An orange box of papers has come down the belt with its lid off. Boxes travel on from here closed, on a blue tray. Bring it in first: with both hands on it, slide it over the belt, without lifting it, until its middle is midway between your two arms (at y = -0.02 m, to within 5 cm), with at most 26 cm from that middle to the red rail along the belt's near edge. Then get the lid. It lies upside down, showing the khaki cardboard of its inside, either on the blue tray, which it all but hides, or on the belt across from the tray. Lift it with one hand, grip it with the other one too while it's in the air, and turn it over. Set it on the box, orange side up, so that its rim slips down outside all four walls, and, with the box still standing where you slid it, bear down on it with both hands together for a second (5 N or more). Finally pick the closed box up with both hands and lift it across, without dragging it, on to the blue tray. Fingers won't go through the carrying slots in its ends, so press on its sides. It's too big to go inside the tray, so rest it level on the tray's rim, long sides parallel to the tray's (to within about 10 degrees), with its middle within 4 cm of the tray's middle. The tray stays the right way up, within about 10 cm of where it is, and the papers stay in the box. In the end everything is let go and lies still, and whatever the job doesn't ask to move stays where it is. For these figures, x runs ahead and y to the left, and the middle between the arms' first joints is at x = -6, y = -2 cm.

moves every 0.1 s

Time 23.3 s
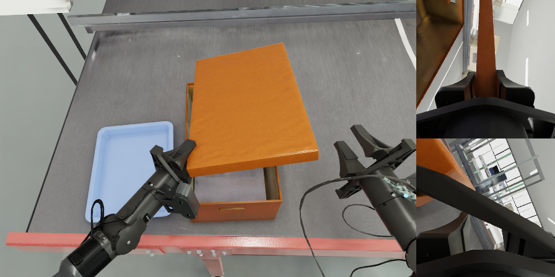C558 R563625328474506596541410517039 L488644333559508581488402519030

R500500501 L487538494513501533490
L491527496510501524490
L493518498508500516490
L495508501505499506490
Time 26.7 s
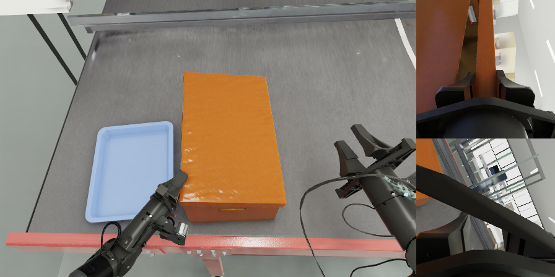C558 R563625329474506596542411517039 L479668328557510581517402499030

L495504500502500501514
L497502500
L498502500
L498505500499499502491
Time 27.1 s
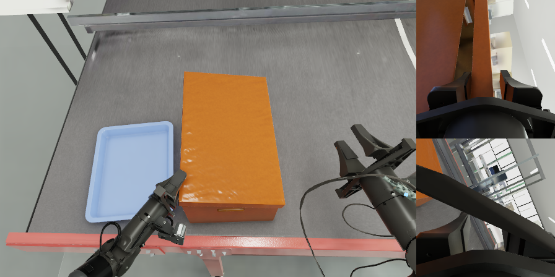C558 R563625329474506596542411517039 L478667328558506581516401496040

L498507500498499502491
L498507500498499502495
L498507500
L498506500
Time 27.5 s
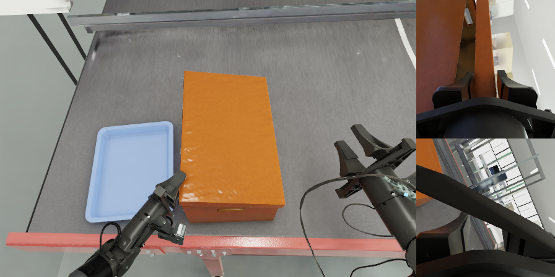C558 R563625329474506596542411517039 L478667328557507582517402496034

L499505500
L496505500
L492505499498500501500
L487504498498501500504
